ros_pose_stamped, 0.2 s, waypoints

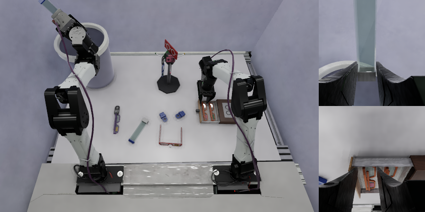R 381 -208 27, 3 1 -100, -2 -100 -1, 33. L 561 431 385, 68 68 28, 57 -73 39, 30. Camera -112 42 851, 49 0 -87, -1 -100 0
right_pose: {position: {x: 0.3811, y: -0.2079, z: 0.0270}, orientation: {x: -1.000, y: 0.011, z: -0.014, w: 0.007}}
right_gripper: {position: 0.0333}
left_pose: {position: {x: 0.5608, y: 0.4308, z: 0.3851}, orientation: {x: -0.493, y: -0.339, z: -0.787, w: 0.148}}
left_gripper: {position: 0.0299}

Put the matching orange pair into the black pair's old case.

right_pose: {position: {x: 0.3705, y: -0.2113, z: 0.0174}, orientation: {x: -1.000, y: 0.010, z: 0.004, w: 0.002}}
right_gripper: {position: 0.0328}
left_pose: {position: {x: 0.5608, y: 0.4308, z: 0.3851}, orientation: {x: -0.492, y: -0.339, z: -0.788, w: 0.147}}
left_gripper: {position: 0.0000}
